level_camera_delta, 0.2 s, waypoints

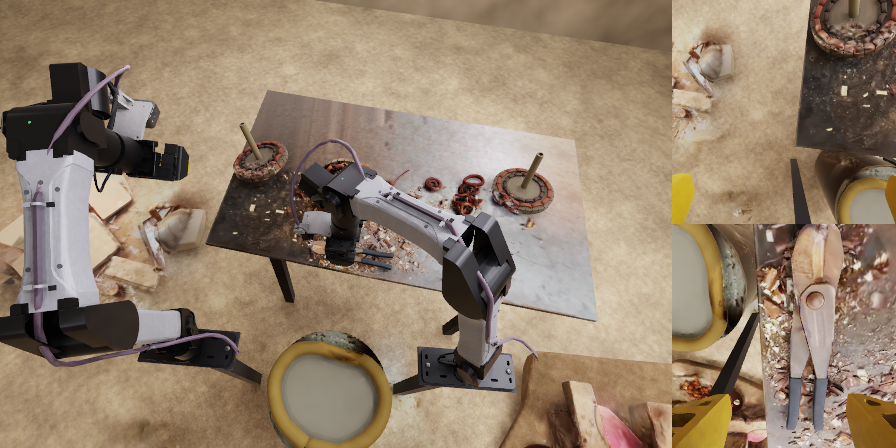R 33 758 339, 1 100 0, 17 0 99, 59. L -330 557 412, 4 89 46, 100 0 -9, 94. Camera 855, 2 89 46, 100 -2 0

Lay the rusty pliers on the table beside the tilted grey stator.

done
